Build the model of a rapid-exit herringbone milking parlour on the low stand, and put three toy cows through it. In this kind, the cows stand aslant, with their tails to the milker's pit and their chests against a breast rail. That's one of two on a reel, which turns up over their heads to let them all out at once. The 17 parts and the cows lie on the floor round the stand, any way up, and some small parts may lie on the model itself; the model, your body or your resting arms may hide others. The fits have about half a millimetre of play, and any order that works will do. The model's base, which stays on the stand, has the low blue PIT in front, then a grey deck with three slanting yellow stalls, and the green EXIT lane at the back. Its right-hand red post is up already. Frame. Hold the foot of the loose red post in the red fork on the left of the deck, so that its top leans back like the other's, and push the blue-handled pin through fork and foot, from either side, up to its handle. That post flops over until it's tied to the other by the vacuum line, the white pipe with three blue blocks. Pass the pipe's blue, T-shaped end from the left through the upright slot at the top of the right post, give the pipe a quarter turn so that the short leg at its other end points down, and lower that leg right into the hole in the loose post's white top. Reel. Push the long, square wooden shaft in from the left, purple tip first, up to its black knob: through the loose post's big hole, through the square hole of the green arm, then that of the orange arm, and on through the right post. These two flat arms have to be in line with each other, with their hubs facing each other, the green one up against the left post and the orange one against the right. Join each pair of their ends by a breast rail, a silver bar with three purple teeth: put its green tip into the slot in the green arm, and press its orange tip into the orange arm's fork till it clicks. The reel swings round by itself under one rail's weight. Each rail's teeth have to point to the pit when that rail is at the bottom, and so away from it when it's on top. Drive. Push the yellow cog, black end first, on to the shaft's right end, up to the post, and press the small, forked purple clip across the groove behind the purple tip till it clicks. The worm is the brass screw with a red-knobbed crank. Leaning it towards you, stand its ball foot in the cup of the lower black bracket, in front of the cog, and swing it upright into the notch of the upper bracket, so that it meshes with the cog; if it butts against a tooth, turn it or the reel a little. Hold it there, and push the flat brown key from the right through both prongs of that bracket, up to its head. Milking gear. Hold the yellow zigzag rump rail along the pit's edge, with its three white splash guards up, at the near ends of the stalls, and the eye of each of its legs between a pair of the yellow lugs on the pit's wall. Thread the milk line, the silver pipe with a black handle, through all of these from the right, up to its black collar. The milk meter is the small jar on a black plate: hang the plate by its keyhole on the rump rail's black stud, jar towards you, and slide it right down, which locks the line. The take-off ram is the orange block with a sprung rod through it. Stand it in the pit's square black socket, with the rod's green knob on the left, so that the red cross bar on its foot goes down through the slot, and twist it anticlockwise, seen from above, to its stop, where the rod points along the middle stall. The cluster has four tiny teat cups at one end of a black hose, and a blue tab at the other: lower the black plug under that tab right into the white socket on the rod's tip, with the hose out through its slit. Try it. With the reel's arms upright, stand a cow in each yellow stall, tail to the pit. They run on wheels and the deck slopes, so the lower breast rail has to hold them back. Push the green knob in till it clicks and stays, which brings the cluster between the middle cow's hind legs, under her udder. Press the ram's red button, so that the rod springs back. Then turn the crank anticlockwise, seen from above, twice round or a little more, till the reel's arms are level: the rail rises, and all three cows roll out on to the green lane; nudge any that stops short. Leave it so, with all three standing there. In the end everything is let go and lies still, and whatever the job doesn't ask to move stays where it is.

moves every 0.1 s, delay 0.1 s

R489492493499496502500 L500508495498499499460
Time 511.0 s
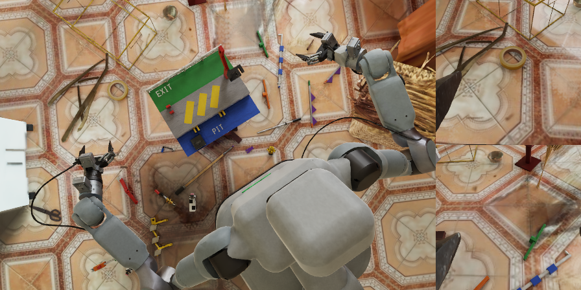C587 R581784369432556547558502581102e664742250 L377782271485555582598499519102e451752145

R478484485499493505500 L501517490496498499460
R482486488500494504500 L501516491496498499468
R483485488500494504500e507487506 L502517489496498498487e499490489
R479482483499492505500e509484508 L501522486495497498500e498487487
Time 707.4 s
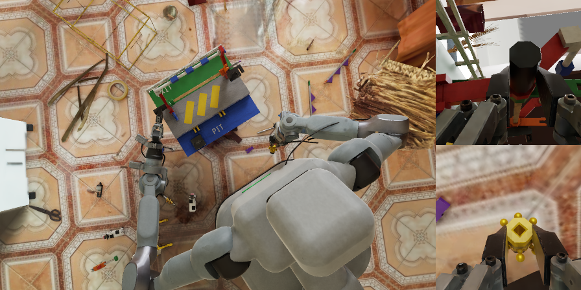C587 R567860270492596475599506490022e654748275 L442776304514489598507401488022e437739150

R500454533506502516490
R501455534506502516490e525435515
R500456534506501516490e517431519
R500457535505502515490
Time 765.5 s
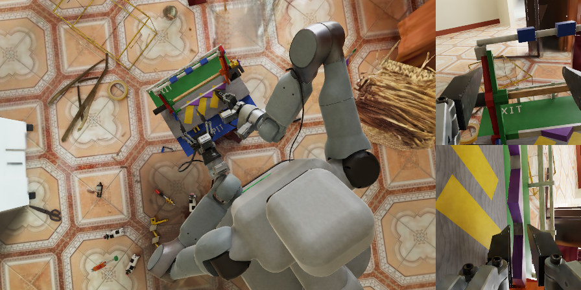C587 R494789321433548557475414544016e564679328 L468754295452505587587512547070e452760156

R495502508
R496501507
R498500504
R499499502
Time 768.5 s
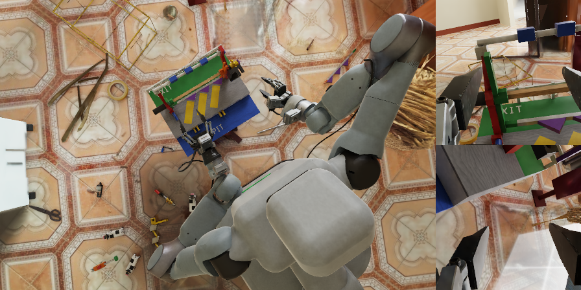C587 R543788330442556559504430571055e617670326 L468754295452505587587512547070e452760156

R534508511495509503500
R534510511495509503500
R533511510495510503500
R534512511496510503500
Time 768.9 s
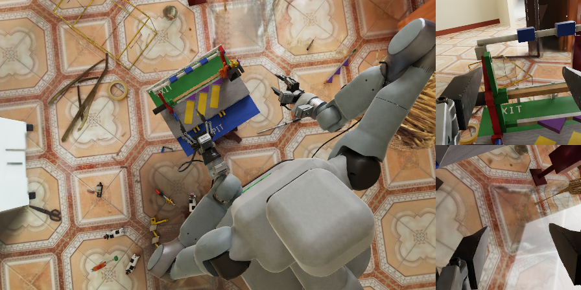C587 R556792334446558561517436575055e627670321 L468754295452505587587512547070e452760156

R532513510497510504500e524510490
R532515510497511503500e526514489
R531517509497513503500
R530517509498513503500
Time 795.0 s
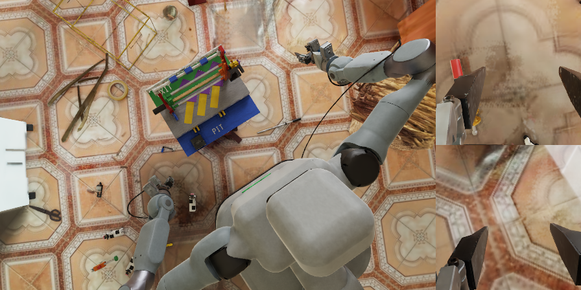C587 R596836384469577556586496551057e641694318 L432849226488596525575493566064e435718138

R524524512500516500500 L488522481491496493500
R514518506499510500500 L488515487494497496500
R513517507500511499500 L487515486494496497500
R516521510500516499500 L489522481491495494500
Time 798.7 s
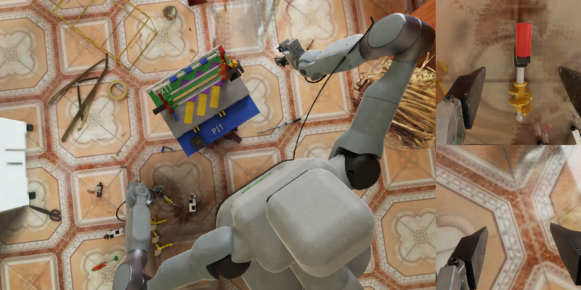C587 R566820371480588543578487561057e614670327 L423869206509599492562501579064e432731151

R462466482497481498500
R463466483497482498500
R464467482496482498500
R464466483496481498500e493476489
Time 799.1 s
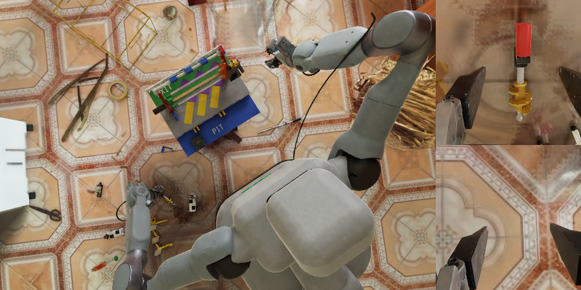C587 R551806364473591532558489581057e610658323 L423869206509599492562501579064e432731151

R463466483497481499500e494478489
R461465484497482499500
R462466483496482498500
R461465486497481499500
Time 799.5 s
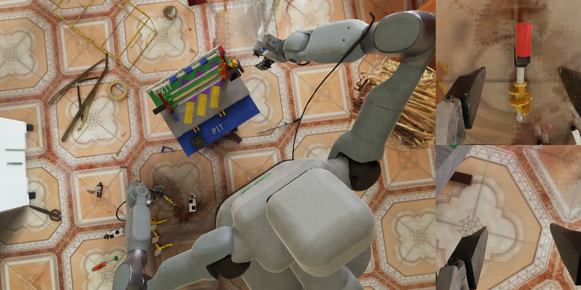C587 R537793355470594517533493594057e604648319 L423869206509599492562501579064e432731151

R462465486498481499500
R463465486497482498500
R462465486497482498500e483488492
R462465487498482499500e482490493
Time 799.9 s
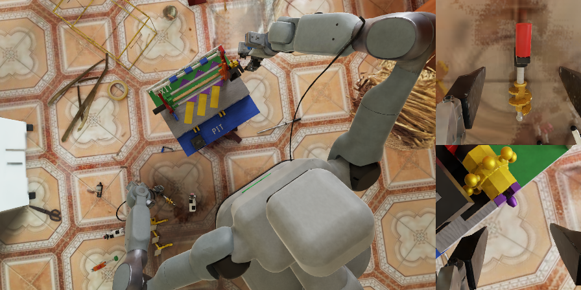C587 R523780348470595504506498600057e596641315 L423869206509599492562501579064e432731151

R459464484497482500500
R447457477495480502500
R500500500500500500500
R500500500500500500500
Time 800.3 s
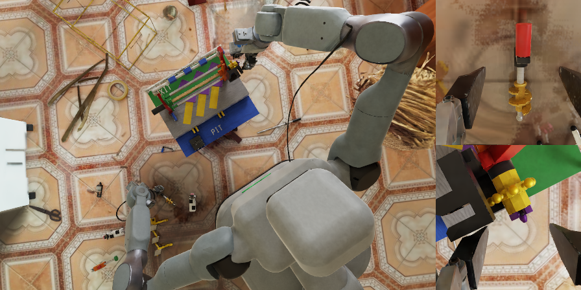C587 R517773348476597498490499599056e589639313 L423869206509599492562501579064e432731151

R520510485494495494500
R497498498499497499500
R501501502
hold
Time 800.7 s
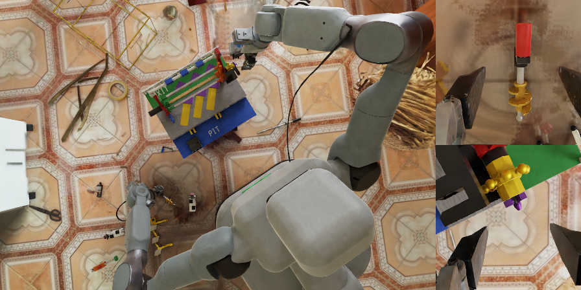C587 R519774346479598495487502599057e590639313 L423869206509599492562501579064e432731151

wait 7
R509493507
R518487514
R521482522
R521481521
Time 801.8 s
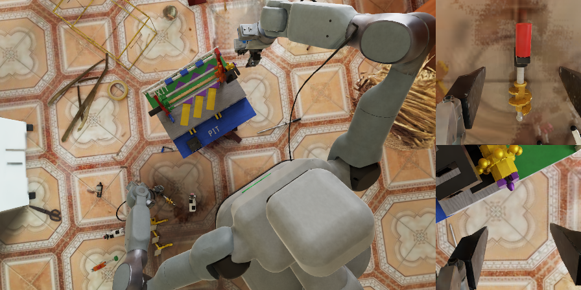C587 R525772349479598494487503599057e593638312 L423869206509599492562501579064e432731151

R521481521
R521482521
R526492517500504502500
R531502513499509503500
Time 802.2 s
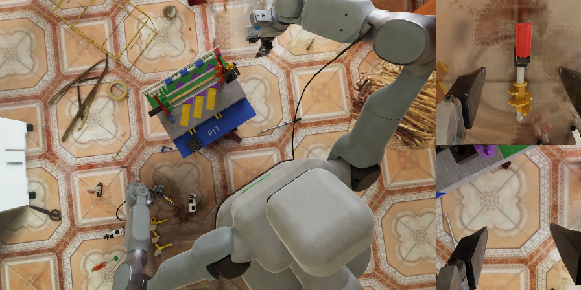C587 R534765357478597494488503599057e599637311 L423869206509599492562501579064e432731151

R533508508498509503500
R531508506498509503500
R533508507498510503500
R531507506498509503500
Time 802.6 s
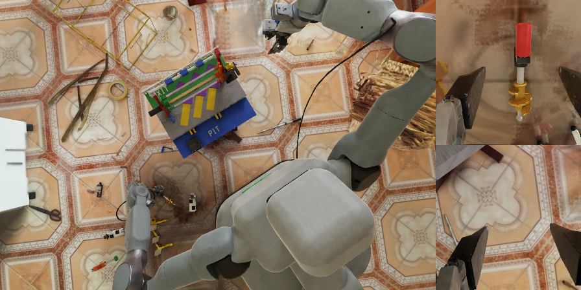C587 R547769360473596495502506600057e611639310 L423869206509599492562501579064e432731151

R531507506498509503500
R532507507498510503500
R532507507498509502500e530513496
R531507509498509502500e530514495
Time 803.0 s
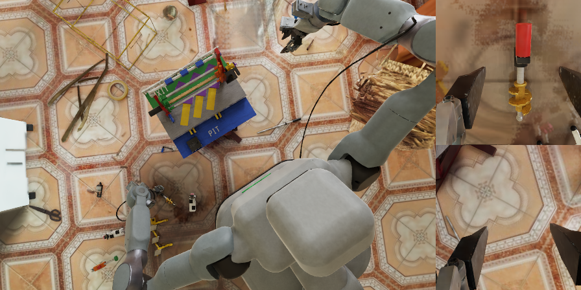C587 R561772362469595495515510598057e622643309 L423869206509599492562501579064e432731151

R532507509498510503500
R532506509499510503500
R532506509499509503500
R532506509498510503500
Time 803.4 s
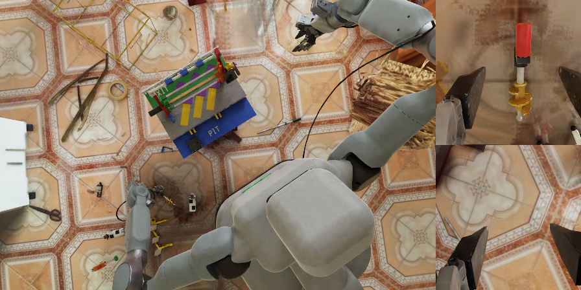C587 R574776365465593497528514595057e633648307 L423869206509599492562501579064e432731151

R532507509498510503500
R532507509498509503500
R532507509498509503500
R530506509499509502500
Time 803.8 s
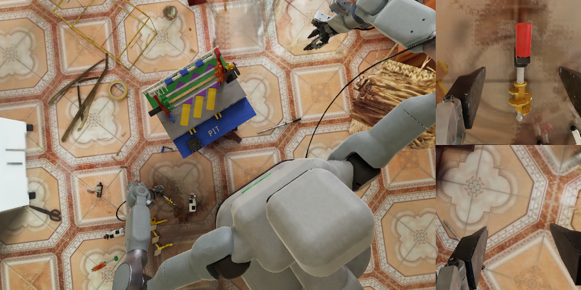C587 R587779368460592498540519590057e640653304 L423869206509599492562501579064e432731151

R519502507500506501500
R515501506500504501500
R515502505499504502500e510508496
R516503505499505501500e510509496
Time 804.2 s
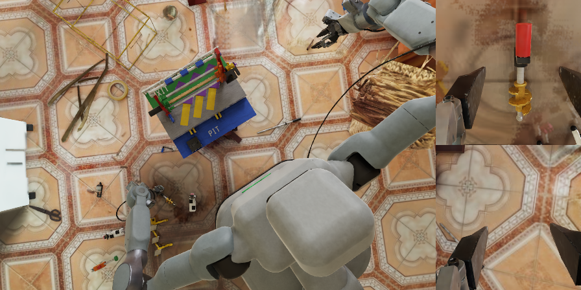C587 R595781370458591501547521586057e643655303 L423869206509599492562501579064e432731151

R512502505500504501500
R509500505500503501500
R508500503
R508500503500502501500
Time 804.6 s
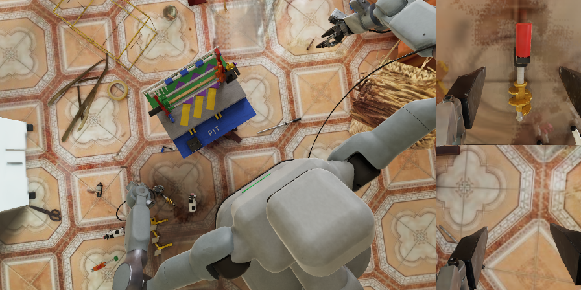C587 R600783371457590502551523583057e646658302 L423869206509599492562501579064e432731151

R507500503500502501500
R507501503500502501500
R505500504500502500500
R503499502
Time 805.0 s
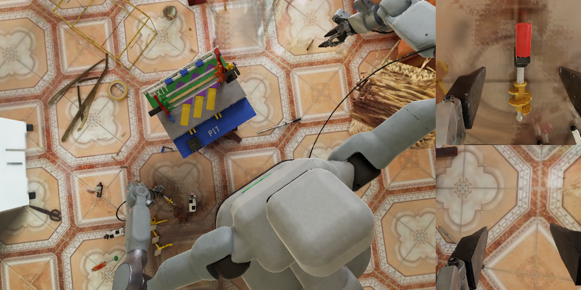C587 R603783371456590502553524582057e647659302 L423869206509599492562501579064e432731151

R501499502
R501499502
R500498502
R500498501
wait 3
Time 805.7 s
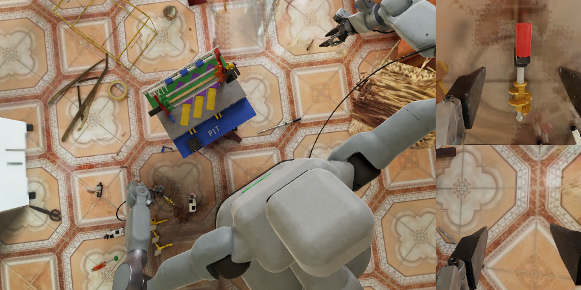C587 R603783372456590503553524581057e647659302 L423869206509599492562501579064e432731151

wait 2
R500501501e501502500
R500504505502501501500e504505499
R500508512505503502500e507510498
R501511517506505502500e510514498
R501513521507506502500e513518497
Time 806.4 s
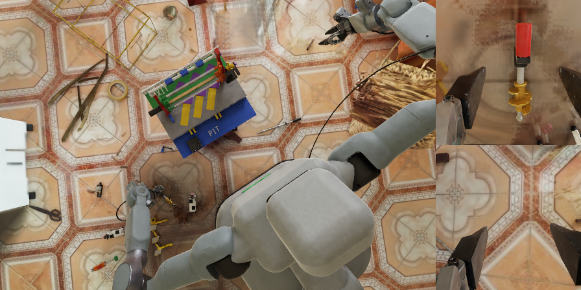C587 R604785375456589508556520581057e649662301 L423869206509599492562501579064e432731151

R500514527509508502500e515523496
R500515531511509502500e516526495
R500516533512510503500e517531494
R500517534512512504500e516535494
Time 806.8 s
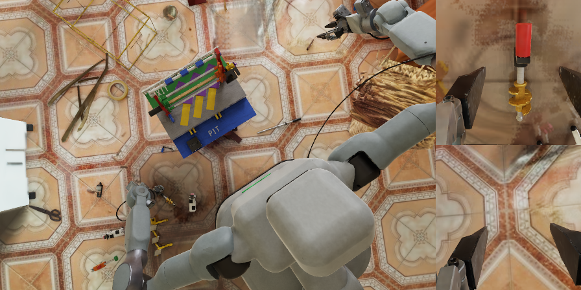C587 R605792387456586526565510575057e655671300 L423869206509599492562501579064e432731151

R502517536512514504500e515538493
R504516537512516503500e514541493
R505515536512518503500e512544492
R506515533512519504500e509546491
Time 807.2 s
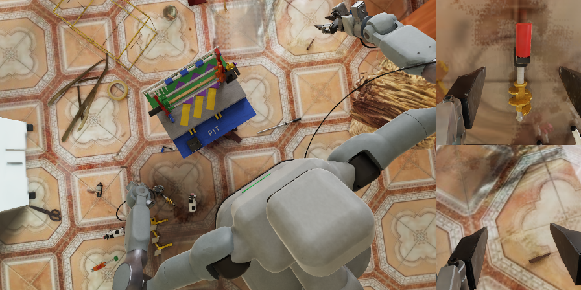C587 R607800402462578550580501559057e661688297 L423869206509599492562501579064e432731151

R507517528511519504500e506548491
R508520523508520503500e502551491
R511520519507522503500e499551491
R510519514506523503500e495550491
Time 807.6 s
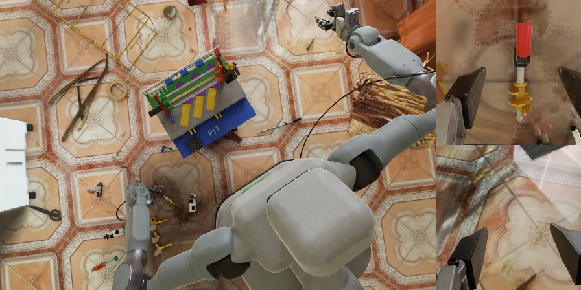C587 R611808413478568570594497533057e663708293 L423869206509599492562501579064e432731151

R509521507505523503500e491549491
R507522501503522504500e488548492
R504524495501522504500e485546492
R504524491500522503500e482544492
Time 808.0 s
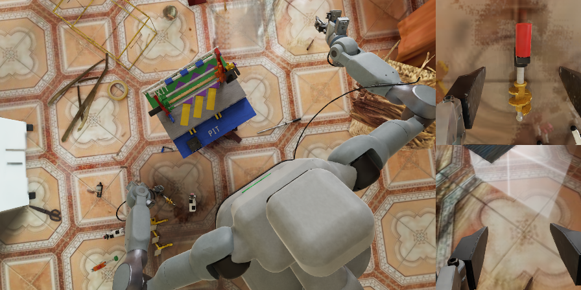C587 R616818415502564577600499499057e659728289 L423869206509599492562501579064e432731151

R501524485499520503500e480541492
R499524481498519503500e479537492
R496523478497518502500e478533494
R493521477496516502500e478530495
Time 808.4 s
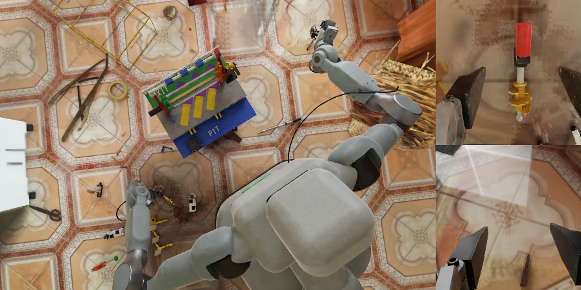C587 R617828407523566572595501469057e651744286 L423869206509599492562501579064e432731151

R491519477495514502500e479526495
R492516478496513502500e481522495
R492513480497511502500e483518496
R492511483497508502500e486514496
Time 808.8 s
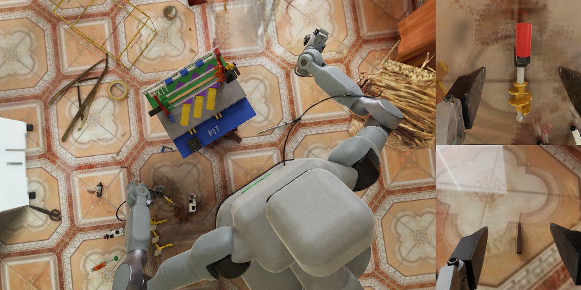C587 R614836397535571561587500451057e643754284 L423869206509599492562501579064e432731151

R494507488497505501500e490510498
R496504494499503501500e493506499
R498501499e497503500
hold
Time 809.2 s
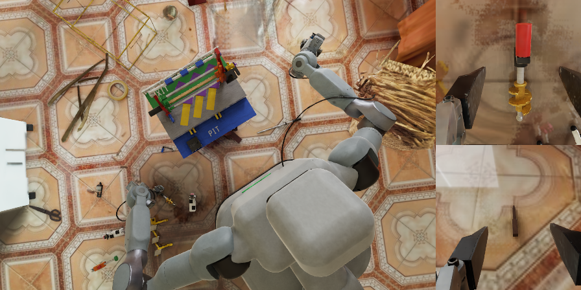C587 R612839393538573557584499445057e639758283 L423869206509599492562501579064e432731151

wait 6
R501512501
R502523502
R503532501
R504535503
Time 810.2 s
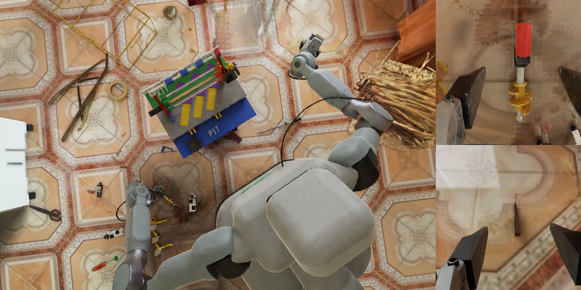C587 R612844394537573557584500445057e637760283 L423869206509599492562501579064e432731151

R504537503
R505535503
R504522501
R504518501
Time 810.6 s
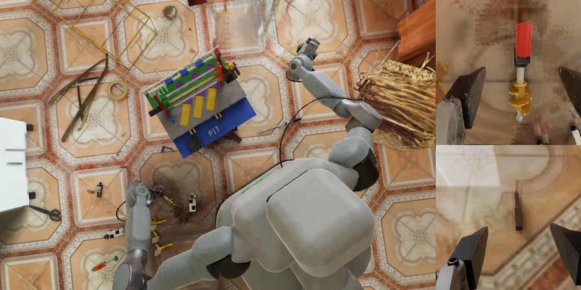C587 R613858395537573557584500445057e630764284 L423869206509599492562501579064e432731151

R502519503
R502520500
R503515501
R501512501
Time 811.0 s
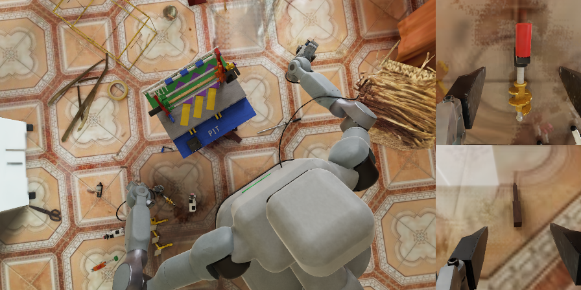C587 R614865396538573557583500445057e626766285 L423869206509599492562501579064e432731151

R501510501
R500509501
R501508501
R500508501
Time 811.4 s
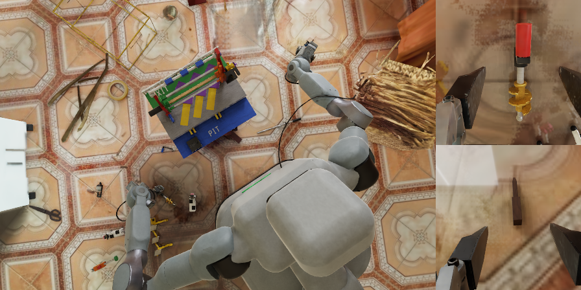C587 R614869397538573557583500445057e624767286 L423869206509599492562501579064e432731151

R500508501
R500507501
R500504500
hold
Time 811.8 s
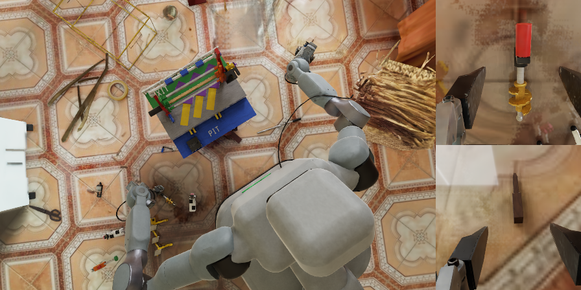C587 R615871397538573557583500445057e622767286 L423869206509599492562501579064e432731151

hold
hold
L502509499500500500485
L503516498500500500485
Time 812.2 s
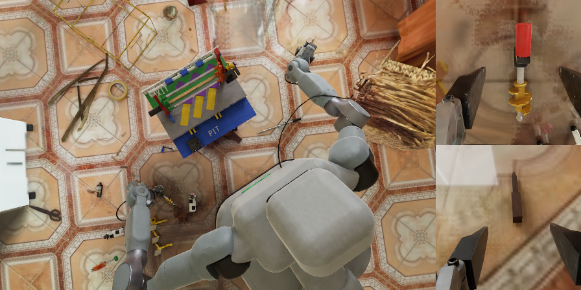C587 R615872397538573557583500445057e622767286 L423869206509599492562501579064e432731151

L506514498500499499490
L504511498e496501509
L503511499e495500510
L502509498
